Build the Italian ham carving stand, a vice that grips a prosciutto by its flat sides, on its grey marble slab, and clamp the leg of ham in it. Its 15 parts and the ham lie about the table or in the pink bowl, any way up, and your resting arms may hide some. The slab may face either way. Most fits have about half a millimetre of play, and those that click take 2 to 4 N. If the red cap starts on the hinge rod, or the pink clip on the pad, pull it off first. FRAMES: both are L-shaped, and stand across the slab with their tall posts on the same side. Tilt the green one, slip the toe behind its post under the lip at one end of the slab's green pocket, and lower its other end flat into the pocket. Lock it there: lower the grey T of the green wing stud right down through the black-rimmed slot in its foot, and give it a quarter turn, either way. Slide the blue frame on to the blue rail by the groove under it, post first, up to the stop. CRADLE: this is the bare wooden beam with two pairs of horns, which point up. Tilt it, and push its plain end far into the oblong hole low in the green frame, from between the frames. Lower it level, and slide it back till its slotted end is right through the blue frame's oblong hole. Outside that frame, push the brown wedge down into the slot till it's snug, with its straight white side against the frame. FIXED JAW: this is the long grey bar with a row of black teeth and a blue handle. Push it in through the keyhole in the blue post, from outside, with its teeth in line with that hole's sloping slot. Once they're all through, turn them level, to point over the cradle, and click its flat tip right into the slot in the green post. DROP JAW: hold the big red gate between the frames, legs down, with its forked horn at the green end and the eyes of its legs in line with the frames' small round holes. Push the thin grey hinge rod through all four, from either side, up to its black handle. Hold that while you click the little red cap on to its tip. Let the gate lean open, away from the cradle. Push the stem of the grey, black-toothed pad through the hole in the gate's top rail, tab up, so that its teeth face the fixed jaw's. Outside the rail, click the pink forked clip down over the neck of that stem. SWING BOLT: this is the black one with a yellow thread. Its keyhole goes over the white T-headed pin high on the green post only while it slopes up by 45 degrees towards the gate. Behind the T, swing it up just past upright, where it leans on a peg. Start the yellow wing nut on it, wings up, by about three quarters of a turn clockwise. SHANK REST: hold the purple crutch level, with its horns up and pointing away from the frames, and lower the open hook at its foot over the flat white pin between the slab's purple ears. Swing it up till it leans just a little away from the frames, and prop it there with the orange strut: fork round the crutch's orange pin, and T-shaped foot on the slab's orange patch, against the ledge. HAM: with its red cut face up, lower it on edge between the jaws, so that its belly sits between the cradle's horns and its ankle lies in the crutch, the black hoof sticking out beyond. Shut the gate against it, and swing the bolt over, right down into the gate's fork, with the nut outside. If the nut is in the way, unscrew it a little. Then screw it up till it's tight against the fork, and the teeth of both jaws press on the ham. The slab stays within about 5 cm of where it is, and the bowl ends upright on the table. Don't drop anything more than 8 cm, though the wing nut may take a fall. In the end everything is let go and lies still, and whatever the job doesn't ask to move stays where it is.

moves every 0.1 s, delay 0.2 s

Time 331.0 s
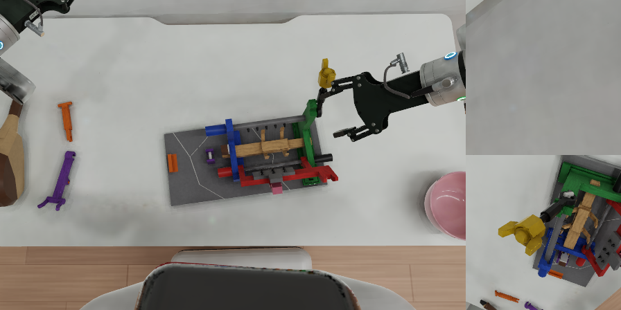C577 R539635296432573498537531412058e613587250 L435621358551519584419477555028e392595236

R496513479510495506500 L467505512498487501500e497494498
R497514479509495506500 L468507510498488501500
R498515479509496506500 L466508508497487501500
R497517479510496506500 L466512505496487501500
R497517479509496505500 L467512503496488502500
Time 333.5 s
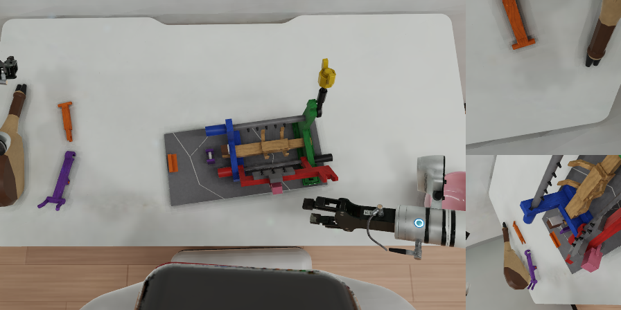C577 R535667262411544513536586463058e601618200 L381666339484572567402480498028e391567247

L503522471489496496500
L503512483493499499500
L507508485493500498500
L508513476491501497500
L507518468489498496500
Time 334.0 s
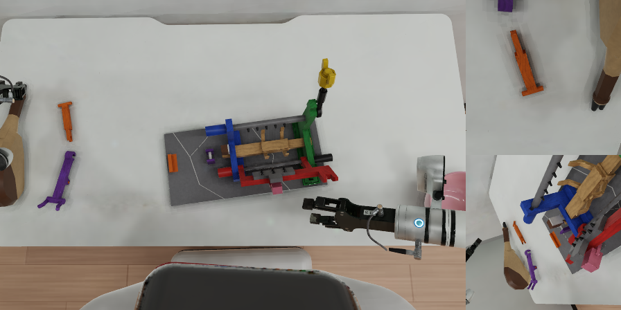C577 R535667262411544513536586463058e601618200 L383674328485582555402481501028e393564250

L503512479492498498500
L505510478492498497500
L509512472490500497500e495503493
L510514467489499496500e493507490
L506510477493499497500
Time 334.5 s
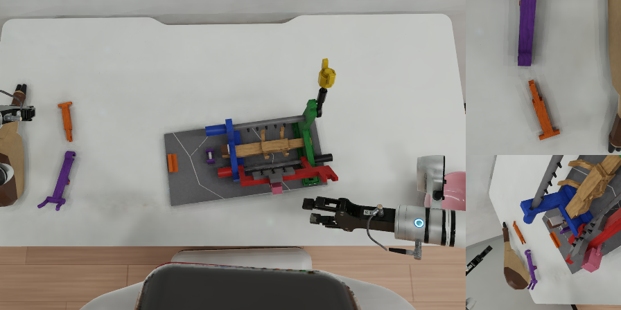C577 R535667262411544513536586463058e601618200 L386681316489590541401485505028e393563250

L506509475492500497500
L513508472490502497500
L513509468489501496500e493510489
L509506478493501497500e492512487
L505507478494500498500
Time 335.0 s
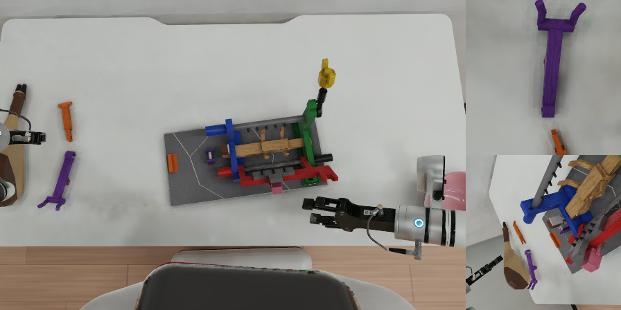C577 R535667262411544513536586463058e601618200 L392686303495596526401492509028e391565247

L506506478493501498500
L509503484494501497500
L507503487496501498500
L504503489497501499500e497507494
L504502491497501499500e497507495
